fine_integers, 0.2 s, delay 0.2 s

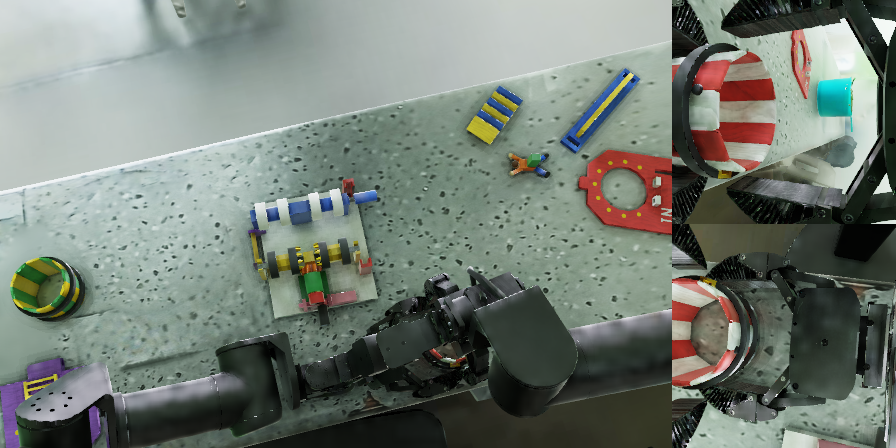R 256 -208 53, 1 -1 -100, 98 21 0, 105. L 257 -221 18, 14 -96 -25, -99 -14 0, 96. Camera 148 -13 1018, 31 -5 -95, -17 -99 0
25584,-20808,5334,19651,24408,-21,10520,25665,-22142,1825,15095,-13145,11696,9555

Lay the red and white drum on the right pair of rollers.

25582,-20826,9777,19654,24405,-22,10514,25667,-22142,1828,15095,-13149,11702,5496
